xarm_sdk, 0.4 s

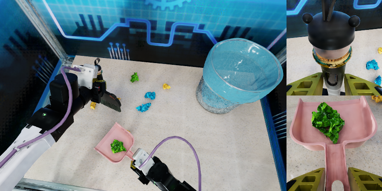R 222 33 90, 40 73 -55, 86 -51 -4, 25. L 469 211 249, 85 -17 -50, -17 -98 4, 23. Camera 174 -8 763, 45 7 -89, 13 -99 -1
right.set_servo_cartesian([221.9, 33.0, 89.7, -175.4, -56.4, 55.7])
right.set_gripper_position(225)
left.set_servo_cartesian([468.7, 211.0, 249.2, 175.3, -59.9, -5.9])
left.set_gripper_position(209)

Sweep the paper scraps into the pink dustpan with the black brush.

right.set_servo_cartesian([242.3, 75.3, 103.4, -176.9, -58.8, 46.5])
right.set_gripper_position(0)
left.set_servo_cartesian([491.9, 244.4, 251.6, 177.8, -60.0, 4.3])
left.set_gripper_position(0)
